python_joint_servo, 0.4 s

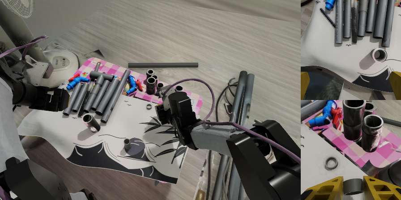R joints 32 105 47 24 2 0, 397 32 62, 72 41 -56, 51 -86 2, 22. L joints 40 83 83 -68 17 37, 276 378 224, 46 1 -89, -2 -100 -1, 94. Camera -11 32 701, 56 7 -83, 12 -99 0
right.servo_j([0.564, 1.824, 0.815, 0.411, 0.033, -0.005])
right.gripper.move(0.022)
left.servo_j([0.692, 1.444, 1.442, -1.182, 0.295, 0.654])
left.gripper.move(0.094)

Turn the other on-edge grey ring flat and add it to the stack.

right.servo_j([0.613, 1.766, 1.133, -0.339, 0.006, -0.146])
right.gripper.move(0.012)
